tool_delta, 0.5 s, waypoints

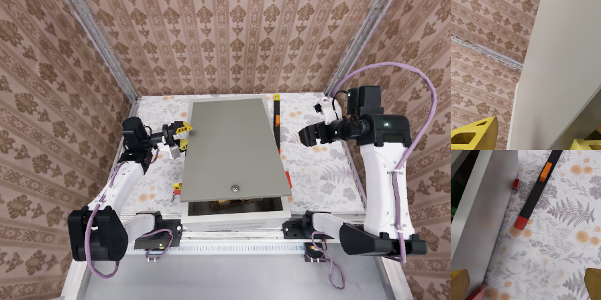R 284 530 371, -20 81 55, 94 0 33, 86. L -139 563 390, 97 5 24, 8 87 -48, 43. Camera 845, -3 87 50, 100 3 0

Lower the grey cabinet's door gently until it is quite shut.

R498418470519501480489 L500500500500500500499
